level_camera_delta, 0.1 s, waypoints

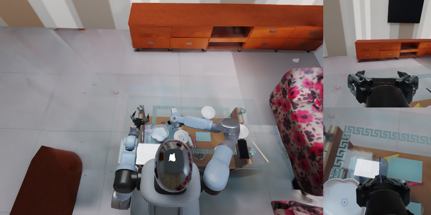R 100 1374 600, -5 95 29, 99 1 14, 7. L -144 1238 639, 18 28 94, 98 0 -19, 103. Camera 1384, 1 88 48, 100 -1 0

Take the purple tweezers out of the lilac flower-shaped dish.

R500500500500499499515
